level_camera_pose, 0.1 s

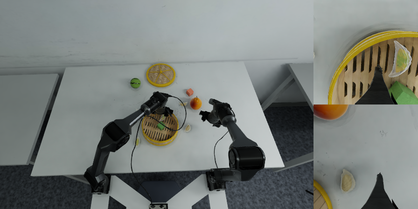R 281 893 422, 0 98 19, 88 8 -46, 54. L 7 906 486, 4 98 19, 97 1 -24, 53. Camera 996, -1 86 52, 100 2 0
R570723355500598519588508454054 L502727371504598519597501476053

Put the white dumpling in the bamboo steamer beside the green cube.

R570723356500598519588508454054 L491723374504599516598499482054
